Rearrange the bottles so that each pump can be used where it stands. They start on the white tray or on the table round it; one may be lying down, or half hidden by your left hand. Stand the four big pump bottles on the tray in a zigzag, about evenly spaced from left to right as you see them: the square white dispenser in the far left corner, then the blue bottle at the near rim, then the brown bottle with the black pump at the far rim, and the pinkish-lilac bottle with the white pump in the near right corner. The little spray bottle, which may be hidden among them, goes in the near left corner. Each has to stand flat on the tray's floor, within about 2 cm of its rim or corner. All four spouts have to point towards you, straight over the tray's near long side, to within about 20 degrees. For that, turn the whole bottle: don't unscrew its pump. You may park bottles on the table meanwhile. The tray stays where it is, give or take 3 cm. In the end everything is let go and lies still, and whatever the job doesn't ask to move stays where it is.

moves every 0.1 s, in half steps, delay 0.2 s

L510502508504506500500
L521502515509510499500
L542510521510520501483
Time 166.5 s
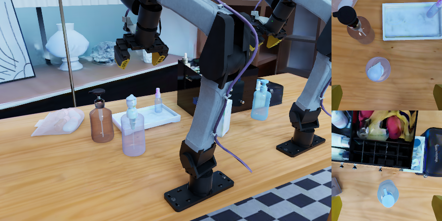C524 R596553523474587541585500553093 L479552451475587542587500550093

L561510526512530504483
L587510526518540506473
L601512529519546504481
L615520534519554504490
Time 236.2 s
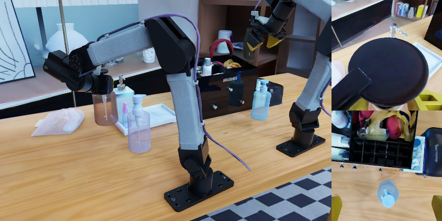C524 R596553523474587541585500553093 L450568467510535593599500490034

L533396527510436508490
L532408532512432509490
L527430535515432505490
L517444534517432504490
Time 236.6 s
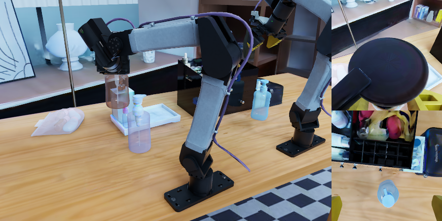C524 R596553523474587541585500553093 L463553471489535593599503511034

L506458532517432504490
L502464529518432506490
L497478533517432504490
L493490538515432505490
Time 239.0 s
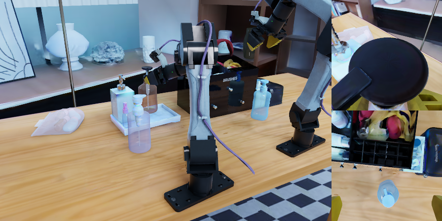C524 R596553523474587541585500553093 L479582516411536528531503595034

L489484493508490509490
L489484493508490509490
L489484493508490509490
L489484493508490509490
L489484493508490509490
L489484493507490507490
L490488495504492507490
L493492497503496505490
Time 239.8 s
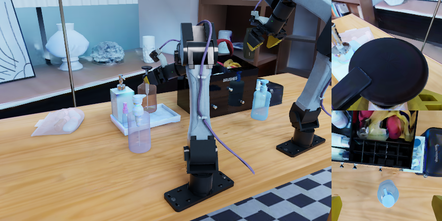C524 R596553523474587541585500553093 L479581516410534527529503596034

L494494499
L494496499
L496498498
L495498496
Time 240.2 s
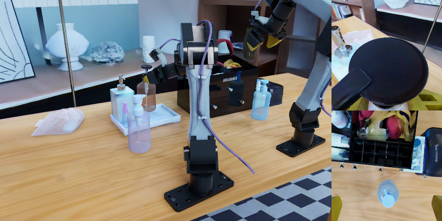C524 R596553523474587541585500553093 L478580516409533526528501596034

L495498496
L495498496
L496498498
L496498498
L496498498
L496498498
L496498498
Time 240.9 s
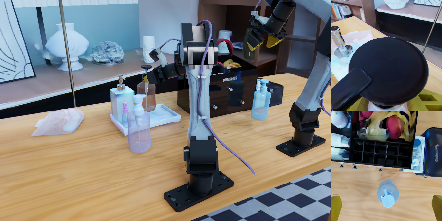C524 R596553523474587541585500553093 L478580516409532526528501596034

L496500498
hold
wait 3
L503504505499504494490
L510508513498510489490
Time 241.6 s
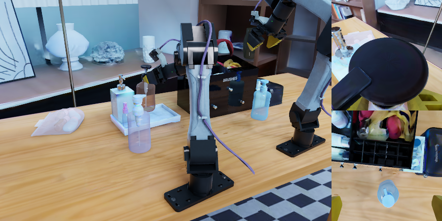C524 R596553523474587541585500553093 L478580515409532526528501596034

L508528516498508489490
L507546519501508490490
L505552516499508491490
L505560516499508491490
L505560516497508492490
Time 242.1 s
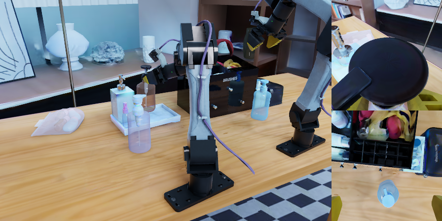C524 R596553523474587541585500553093 L478581516409533527528500596034

L506556517497506492490
L508550516497506492490
L507546515497506492490
L508540514500506493490
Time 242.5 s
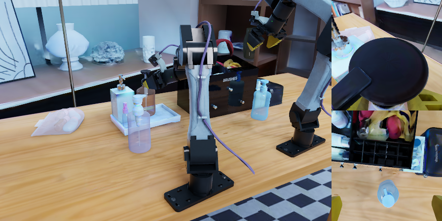C524 R596553523474587541585500553093 L478587516410533527529501596034

L508536514500506493490
L505524508497506495490
L505514504494504494490
L505514504494504494490
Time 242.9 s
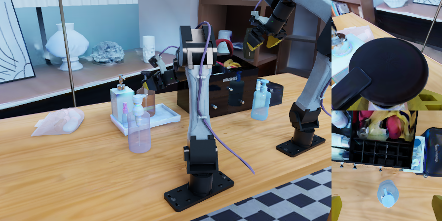C524 R596553523474587541585500553093 L478587516409533527529499596034

L505514504494504494490
L505514504494504494490
L505514504494504494490
L505514504494504494490
L505514504494504494490
L505514504494504494490
L505514504495504496490
L505512504
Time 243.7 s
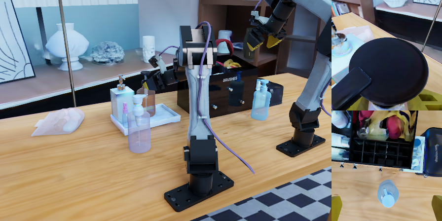C524 R596553523474587541585500553093 L478587516410533527529500596034

L505512504
L505512504
L503512505
L505512504
L505512504
L503512505
L503512505498502497527
L505512504498502497527
L503512505498502497524
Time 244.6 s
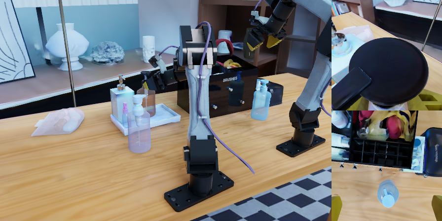C524 R596553523474587541585500553093 L478587516410534527529501596036

L501506506
L501504506
L500502507
L515496505503502498500
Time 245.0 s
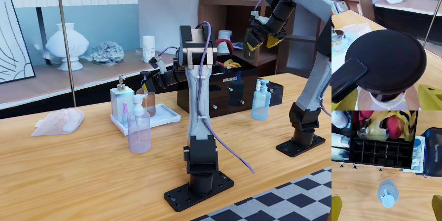C524 R596553523474587541585500553093 L478588516411536527530503595060

L528488504504504495500
L543474494504500500500
L552456484508496505500
L561444481509498506500
